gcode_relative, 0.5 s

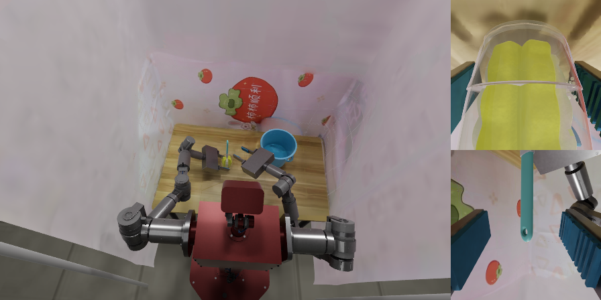R 439 -8 268, 60 72 -36, -77 64 -1, 54. L 491 59 33, 10 -78 -61, 99 13 0, 67. Camera -157 31 1303, 51 3 -86, 6 -100 0

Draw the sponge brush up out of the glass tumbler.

T1 G91 G1 X5.7 Y6.7 Z-2.8 A0.2 B-0.6 C-0.1 S52.3
T2 G91 G1 X0.4 Y-3.7 Z-2.2 A-0.1 B-0.2 C-0.2 S51.4
